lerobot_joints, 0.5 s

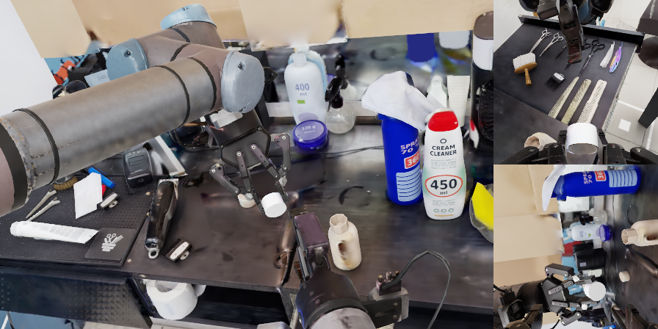R joints 115 -52 121 -241 -68 -84, 494 188 214, 66 74 -13, -20 0 -98, 88. L joints 89 -65 86 -91 -121 -38, 567 286 175, -29 -51 -81, -71 68 -18, 35. Camera 87 -176 844, 53 54 -66, 54 -81 -23
{"right_j1.pos": 115.4, "right_j2.pos": -52.5, "right_j3.pos": 121.3, "right_j4.pos": -240.5, "right_j5.pos": -68.3, "right_j6.pos": -84.0, "right_grip.pos": 100, "left_j1.pos": 88.6, "left_j2.pos": -64.9, "left_j3.pos": 85.8, "left_j4.pos": -91.5, "left_j5.pos": -121.2, "left_j6.pos": -38.0, "left_grip.pos": 40}

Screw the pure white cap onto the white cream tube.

{"right_j1.pos": 116.7, "right_j2.pos": -46.9, "right_j3.pos": 116.0, "right_j4.pos": -244.7, "right_j5.pos": -68.4, "right_j6.pos": -86.8, "right_grip.pos": 100, "left_j1.pos": 88.6, "left_j2.pos": -62.2, "left_j3.pos": 80.7, "left_j4.pos": -82.5, "left_j5.pos": -122.8, "left_j6.pos": -39.5, "left_grip.pos": 0}
